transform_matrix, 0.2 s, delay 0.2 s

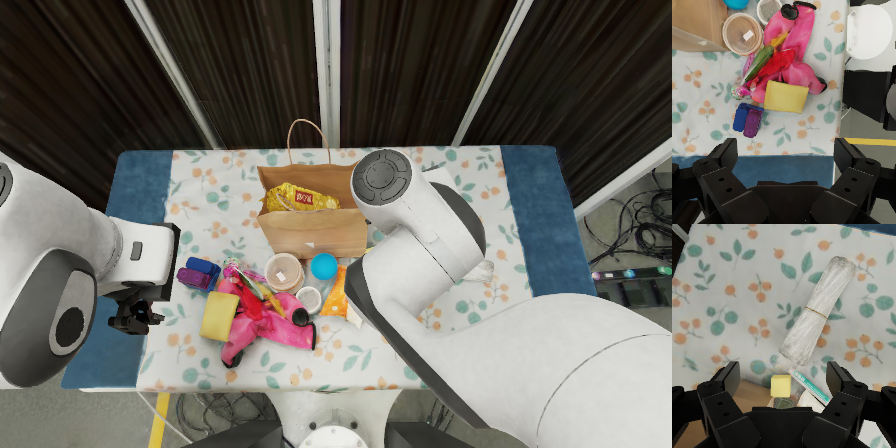R 472 -153 206, 18 -25 -95, -94 -32 -10, 76. L 331 252 316, 2 -1 -100, -100 -1 -2, 85. Camera 199 -32 896, 38 3 -92, 1 -100 -3
right matrix: 0.284 -0.941 0.185 0.472 -0.911 -0.325 -0.255 -0.153 0.300 -0.096 -0.949 0.206; gripper: 0.076
left matrix: 0.013 -1.000 0.018 0.331 -1.000 -0.013 -0.008 0.252 0.008 -0.018 -1.000 0.316; gripper: 0.085

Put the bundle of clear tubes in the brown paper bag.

right matrix: 0.146 -0.983 0.110 0.475 -0.963 -0.166 -0.213 -0.161 0.228 -0.074 -0.971 0.162
